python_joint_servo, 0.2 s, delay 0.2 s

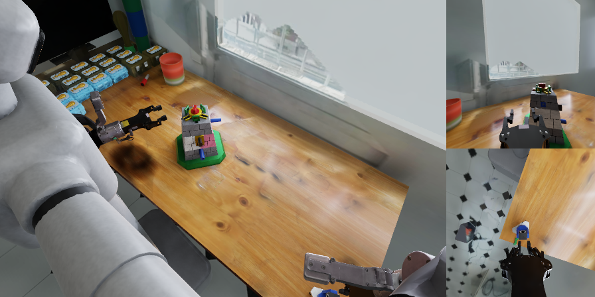R joints -11 108 -21 -72 12 -50 62, 279 -596 133, -4 11 -99, 89 45 1, 17. L joints -15 67 83 -123 -20 -34 57, 345 142 157, 93 -35 9, -35 -94 0, 51. Camera 49 -447 735, 45 43 -78, 69 -73 0
right.servo_j([-0.189, 1.885, -0.361, -1.264, 0.215, -0.877, 1.076])
right.gripper.move(0.017)
left.servo_j([-0.260, 1.177, 1.457, -2.155, -0.347, -0.588, 0.991])
left.gripper.move(0.051)

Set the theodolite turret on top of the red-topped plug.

right.servo_j([-0.199, 1.877, -0.352, -1.268, 0.193, -0.873, 1.074])
right.gripper.move(0.058)
left.gripper.move(0.052)
